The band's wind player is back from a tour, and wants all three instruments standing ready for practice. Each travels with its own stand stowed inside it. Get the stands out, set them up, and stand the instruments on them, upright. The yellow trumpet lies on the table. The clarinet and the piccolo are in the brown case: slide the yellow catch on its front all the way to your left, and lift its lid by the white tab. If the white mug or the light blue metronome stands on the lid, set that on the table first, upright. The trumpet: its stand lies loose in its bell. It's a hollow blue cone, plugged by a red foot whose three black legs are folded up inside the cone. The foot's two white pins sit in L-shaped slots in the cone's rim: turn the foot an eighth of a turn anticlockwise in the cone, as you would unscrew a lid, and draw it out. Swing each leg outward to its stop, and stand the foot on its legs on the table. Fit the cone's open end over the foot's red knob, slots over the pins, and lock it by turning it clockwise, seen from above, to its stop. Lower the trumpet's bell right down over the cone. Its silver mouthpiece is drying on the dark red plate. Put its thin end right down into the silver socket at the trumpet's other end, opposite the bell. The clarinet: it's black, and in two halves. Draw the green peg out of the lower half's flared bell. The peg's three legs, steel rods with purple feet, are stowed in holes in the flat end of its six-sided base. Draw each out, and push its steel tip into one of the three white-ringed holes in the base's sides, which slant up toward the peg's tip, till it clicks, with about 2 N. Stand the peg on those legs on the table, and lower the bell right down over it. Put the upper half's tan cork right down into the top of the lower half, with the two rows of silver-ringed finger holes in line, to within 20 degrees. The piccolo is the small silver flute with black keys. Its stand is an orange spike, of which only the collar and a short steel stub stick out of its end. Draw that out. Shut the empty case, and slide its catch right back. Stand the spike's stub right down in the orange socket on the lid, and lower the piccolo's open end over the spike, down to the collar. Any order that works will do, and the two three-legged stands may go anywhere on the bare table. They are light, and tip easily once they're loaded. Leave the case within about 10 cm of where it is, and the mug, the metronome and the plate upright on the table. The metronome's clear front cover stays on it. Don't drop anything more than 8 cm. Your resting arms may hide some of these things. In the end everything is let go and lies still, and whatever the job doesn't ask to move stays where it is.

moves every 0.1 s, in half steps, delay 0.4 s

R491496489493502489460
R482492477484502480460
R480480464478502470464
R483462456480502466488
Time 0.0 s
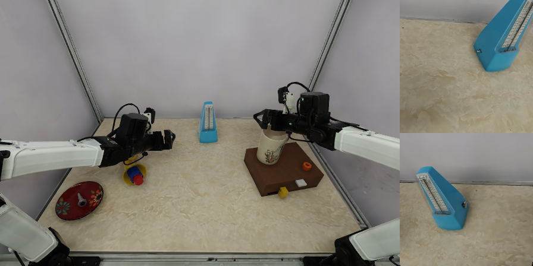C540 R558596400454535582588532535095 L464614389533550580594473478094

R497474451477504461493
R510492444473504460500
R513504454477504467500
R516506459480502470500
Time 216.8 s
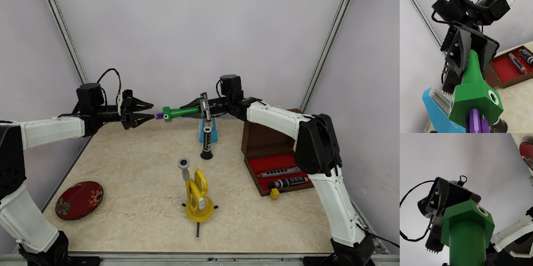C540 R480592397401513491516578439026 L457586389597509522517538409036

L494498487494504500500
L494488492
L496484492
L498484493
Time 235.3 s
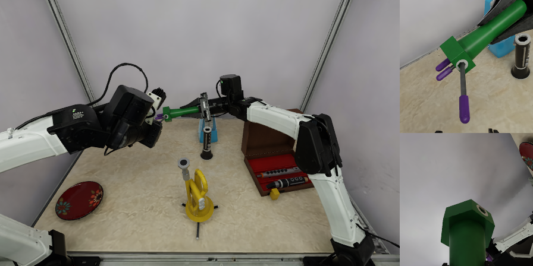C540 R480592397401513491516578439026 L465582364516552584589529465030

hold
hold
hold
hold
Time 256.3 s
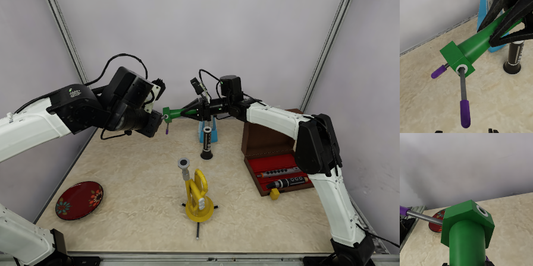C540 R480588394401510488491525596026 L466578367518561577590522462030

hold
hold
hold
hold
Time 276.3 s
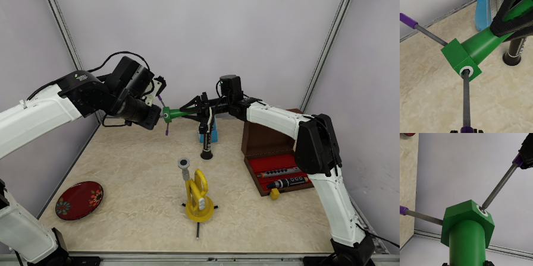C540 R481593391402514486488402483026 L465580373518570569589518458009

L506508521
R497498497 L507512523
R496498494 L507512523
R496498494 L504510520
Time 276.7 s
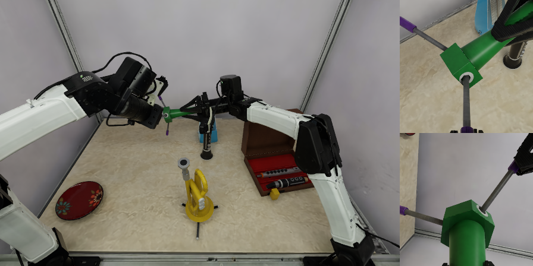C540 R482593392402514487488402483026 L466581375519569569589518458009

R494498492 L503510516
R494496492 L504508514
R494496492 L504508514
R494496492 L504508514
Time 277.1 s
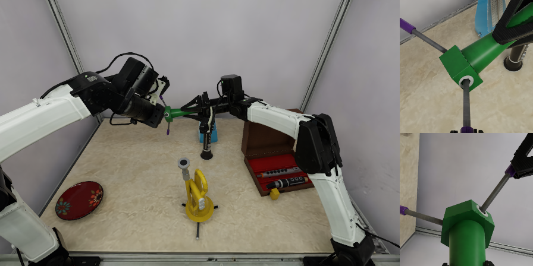C540 R482593393402515488488402483026 L467582377519569569589518458009

R494498492 L504508514
R495496490 L504508512
R495496490 L500500500
R496496488501494503490 L500500500
R494496487501494503490
R494496487501494503490
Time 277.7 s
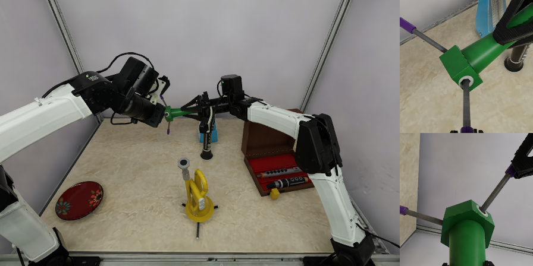C540 R482593393402515489487402483026 L467582378518570569589518458009

R496496488501494503490 L500500500500500500521
R496496488499494502490 L500500500500500500521
R496500492 L501500498500500500516
R506512519496510494490 L500492494
R520520542494518492490 L498488493
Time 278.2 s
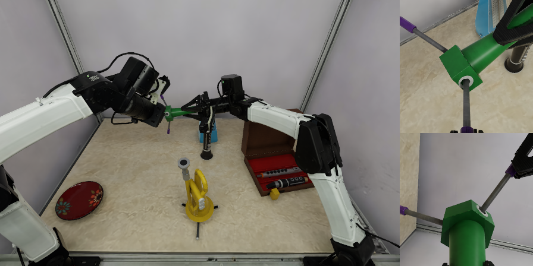C540 R482593393402514488488402482026 L467582378518569570589518458013

R521522545494520492490 L498488493
R518520542494520492490 L494480475
R511520531494516494490 L490474461
R501516515496510494490 L487472458
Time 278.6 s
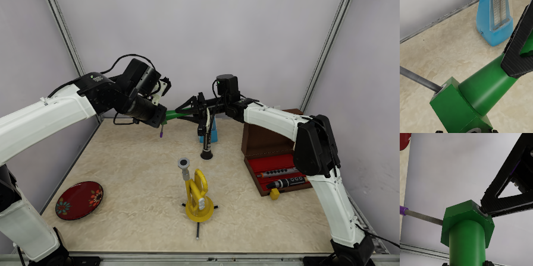C540 R478590385403511477494402479026 L467584379517570569589519458029

R497512503497504497490 L482474454
R495512496 L477484461
R494508492 L475492466
R494506492 L477496469497496503500
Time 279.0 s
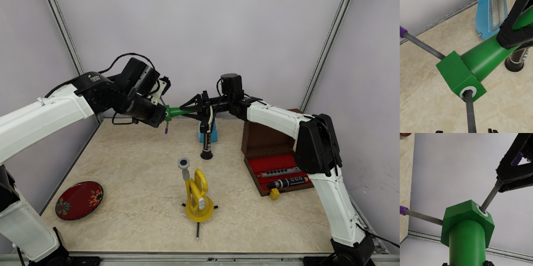C540 R482591391402513485490402481026 L467582377519569569589518458029

R494506492 L480496472497496503500
R496502492 L479496474497496503500
R498500493 L479496474497494503500
R499500496 L479496474497494501500
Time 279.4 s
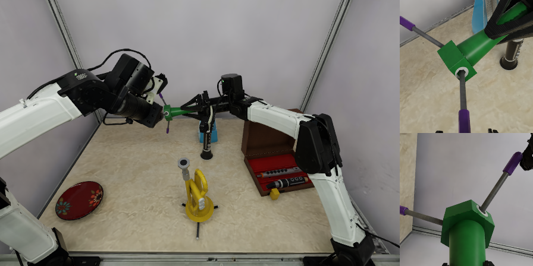C540 R482593393402514487488402482026 L466578372521569570588518456029

R501494498 L480494477
R501492498 L483494482
R501492498 L484498486
R501492498 L487502489
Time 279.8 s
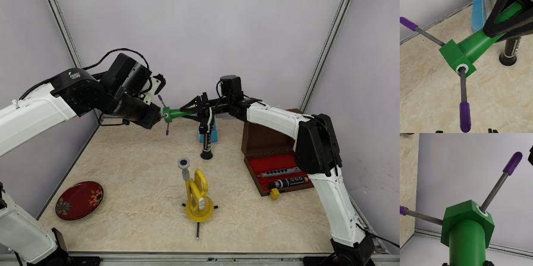C540 R481594392402514487488402483026 L465578370520569569588518456029

R501492498 L489504490
R501494498 L490504492
R501494498 L491502495
R501496498 L494504498
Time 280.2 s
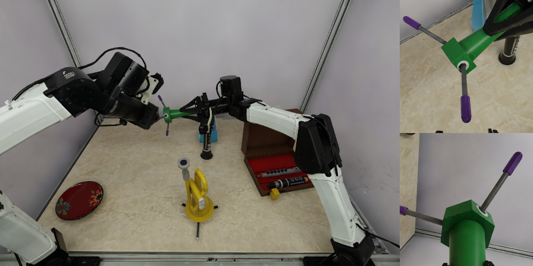C540 R481594392402514487488402483026 L464576369520569569588517457029

R501496498 L496504499
R501496498 L500506500
R501496498 L500506500
R501496498 L502504501
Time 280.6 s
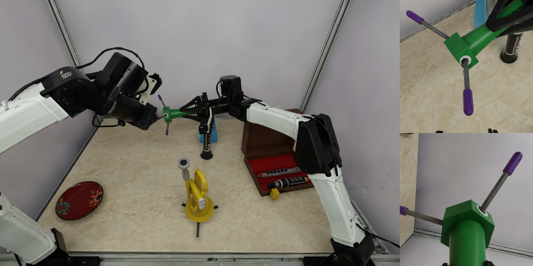C540 R481593392402514487488402482026 L463576368519569570589518458029

hold
hold
hold
hold
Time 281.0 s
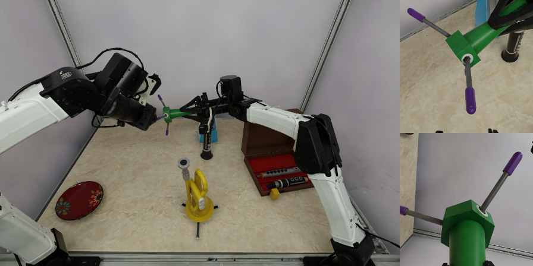C540 R481593392402514486489402482026 L463577368518570569589518458029

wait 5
R504488520494512494490
R509480541486524485490
R514472553480536478490
R519476563477544473490
R525506563468548468490
R530532563463550465490
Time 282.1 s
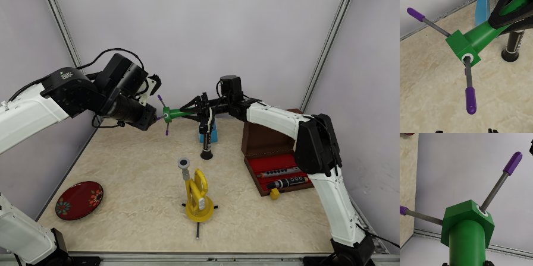C540 R481592392402515487487402484026 L463577368518570569589518458029

R530546554460550463490
R530556550459550465490
R535566546457552465490
R540570543457554465490
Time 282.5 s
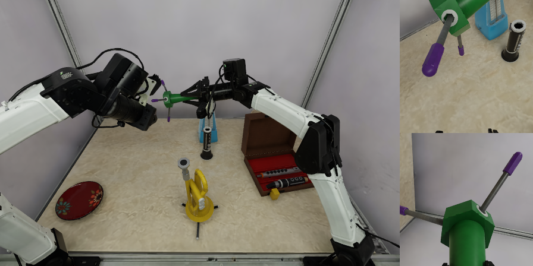C540 R483578396402520503479403491026 L463577368518570569589518458029

R547568537461552464490 L518520516504504495527
R552556528467550466490 L534540532508508490527
R541554522473540472490 L537546535508508488518
R546564520476536471490 L546546540512512483500
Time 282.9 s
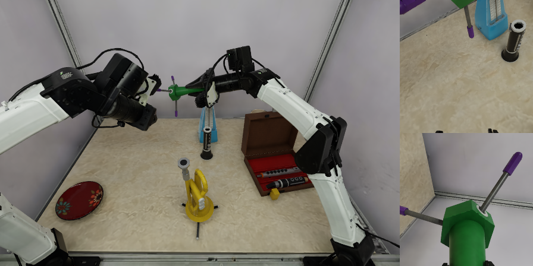C540 R487575399406531517470405507026 L463577368518570569589518458029

R552558515478534470490 L552534547518512477500
R559544511482532471490 L556538552520514473500
R568534504485530470490 L561538552523516470500
R574530499487528468490 L564532555526518466500
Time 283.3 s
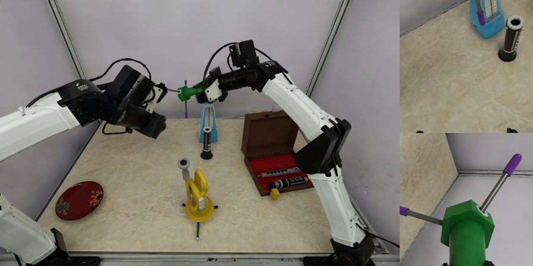C540 R494578402417546531462412527026 L467585370521569569588517456056

R577536496488526466490 L566532556528518467500
R583538490489524465490 L568536556528520465500
R588534483489520463490 L568544556530520466500
R585538484489516463490 L561542550528520467500
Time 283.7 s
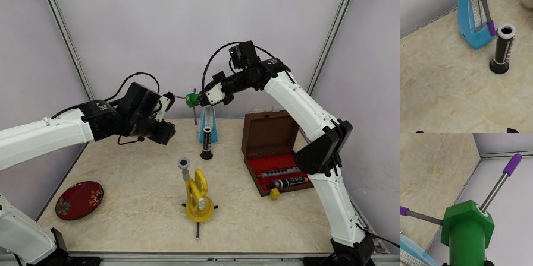C540 R500583401426557535456418537026 L473594375530564571587512452056

R586550482489512458490 L559540549530520466500
R589568481484508454490 L560532547535522463500
R580566480485506457490 L552522540532520466500
R580570470481502456490 L549526537534520467500
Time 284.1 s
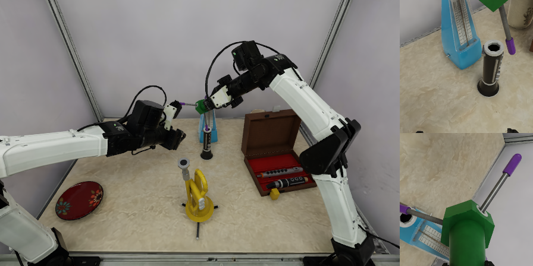C540 R509586397438569537448428547026 L481606382543551574584506446056

R580574461480498453490 L549522537537522464500
R570566466482498458490 L540512532534518467500
R563572458478494457490 L535522528534518469500
R556578451477492456490 L534518524536520468500
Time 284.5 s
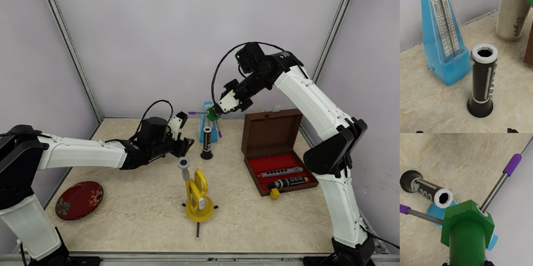C540 R518592394450580534439440553026 L489617388555539574580501440056

R549572455479492461490 L528504518534518469500
R546582452475494460490 L517504512529516476500
R533582446475494462490 L513486506527512477500
R525578445474492464490 L511472506526510479500
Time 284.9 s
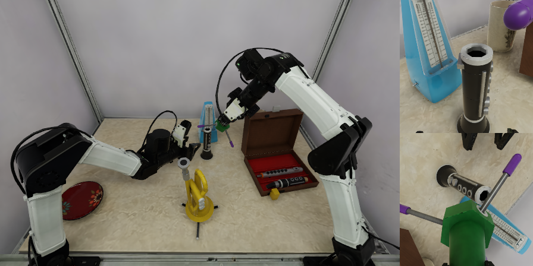C540 R525599388462589526431454556026 L495625393564522574576499435056

R515586442474494464490 L507476504520508484500
R508590444474498464490 L503476505516506491500
R506602445474502464490 L500470506513504492500
R499602447475506466490 L499472508511504493500
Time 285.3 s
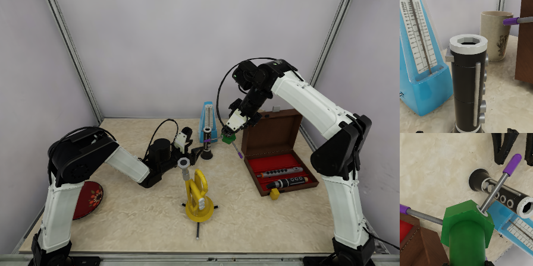C540 R529609381473595515424470558026 L497631394569511572572498431056

R494606449477508467490 L497476508510504495500
R493600458483510469490 L497480508510502495500
R496600469486508472490 L498482506508502496500
R503600480486508472490 L501488503
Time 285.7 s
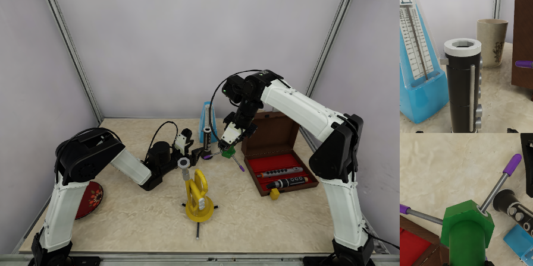C540 R527617374482598507421481558026 L498631394570508571571498430056

R510596489487506475490 L502498501
R516584495489506477490 L502502501
R522582492489504477490 L500504500
R522578492491502478490 L500506500
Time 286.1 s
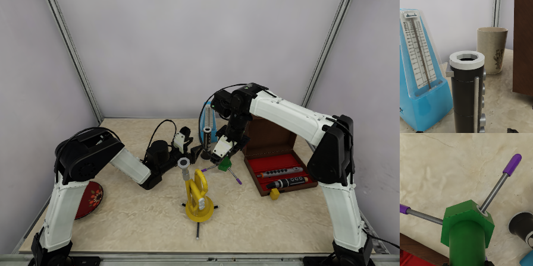C540 R522626367488599502422489561026 L497628395571503570570499429056

R522576492491500478490 L500506500
R522568491490498480490 L500506500
R523564493490498480490 L500504500
R524564491490498480490
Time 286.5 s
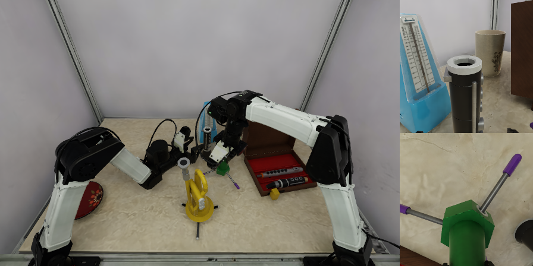C540 R521631367489599502423490563026 L498628395571502570570499429056

R525566489490498480490
R527566488488498479490
R527558488490498480490
R525550489490498480490
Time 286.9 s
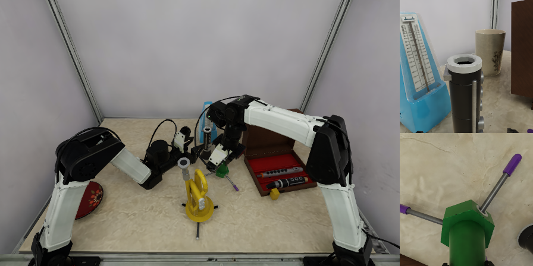C540 R521634368489599502423490563026 L498628395571503570570499429056

R527548488490498480490
R527546488490498480490
R528546486488498479490
R525544487490498480490
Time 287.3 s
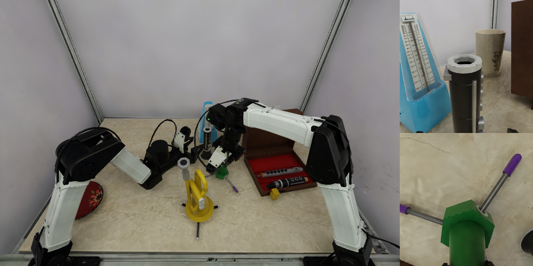C540 R520637368489599502423490563026 L498628395571503570570499429056

R523538487489500482490
R518522489494498487490
R512508489494498494490
R509508491496498494490
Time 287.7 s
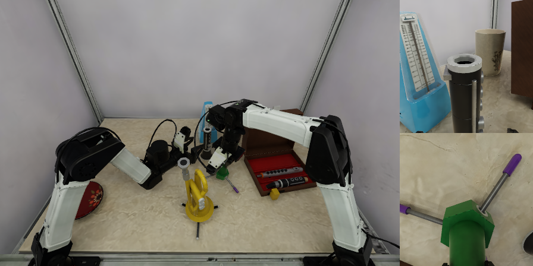C540 R522640367493600501423494564026 L498628395571503570570499429056

R509508491496498494490
R509508491496498494490
R504506495497500497531 L514498515500502500500
R498502499500500500531 L528496528500504500500
